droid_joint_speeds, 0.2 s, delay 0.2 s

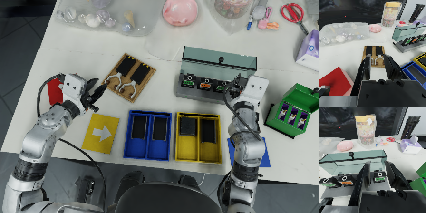R joints -35 -13 -6 -18 27 55 -23, 418 -188 146, 96 -13 -26, -14 -99 -1, 31. L joints -3 59 18 -20 -58 38 -12, 335 228 148, 87 -35 -35, -37 -93 1, 27. Camera 94 17 692, 34 5 -94, 15 -99 0

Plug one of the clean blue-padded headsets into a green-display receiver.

[0.20, -0.22, -0.37, -0.04, 0.15, 0.16, 0.14, 0.63, 0.00, 0.00, 0.00, 0.00, 0.00, 0.00, 0.00, 0.68]
